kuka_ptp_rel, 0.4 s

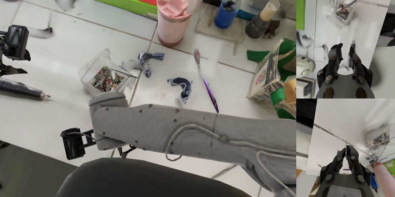R joints -6 -96 -19 -85 -24 -23 69, 262 126 66, 2 8 -100, 84 53 6, 2. L joints -49 -47 107 -93 39 -26 43, 337 377 149, 10 -56 -82, -98 -18 0, 20. Camera 187 16 1004, 18 6 -98, 29 -96 0

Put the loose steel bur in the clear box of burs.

R: PTP_REL {A1 1.07, A2 1.11, A3 3.51, A4 3.31, A5 -3.73, A6 0.26, A7 -6.07}
R: GRIP(0.0)
L: GRIP(20.3)
